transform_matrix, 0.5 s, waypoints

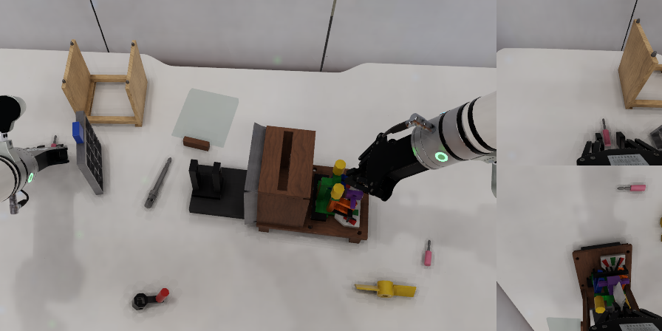R 414 -82 126, 11 50 -86, -98 19 -2, 6. L 496 390 21, 61 7 -79, 11 -99 0, 25. Camera 94 51 776, 46 2 -89, 4 -100 0
right matrix: -0.154 -0.982 0.110 0.414 -0.848 0.189 0.495 -0.082 -0.507 -0.017 -0.862 0.126; gripper: 0.006
left matrix: 0.782 0.110 0.613 0.496 0.084 -0.994 0.071 0.390 0.617 -0.004 -0.787 0.021; gripper: 0.025

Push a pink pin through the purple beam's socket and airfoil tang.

right matrix: -0.154 -0.982 0.110 0.414 -0.849 0.189 0.494 -0.082 -0.506 -0.017 -0.863 0.126; gripper: 0.000
left matrix: 0.782 0.109 0.613 0.500 0.084 -0.994 0.070 0.390 0.617 -0.003 -0.787 0.017; gripper: 0.017
